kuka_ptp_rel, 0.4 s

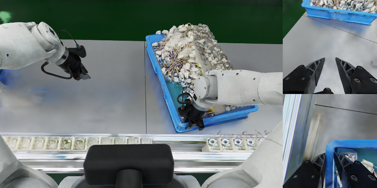R joints -144 48 109 -103 46 6 45, 338 -241 75, -17 14 -98, 96 24 -13, 15. L joints -41 -60 73 -81 -91 13 -43, 515 206 201, 19 -39 -90, -91 -42 0, 31. Camera -5 -6 850, 55 -3 -84, -1 -100 3

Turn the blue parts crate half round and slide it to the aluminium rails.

R: PTP_REL {A1 2.57, A2 -0.89, A3 -4.53, A4 2.66, A5 -4.26, A6 -1.10, A7 3.18}
R: GRIP(13.4)
L: GRIP(32.0)
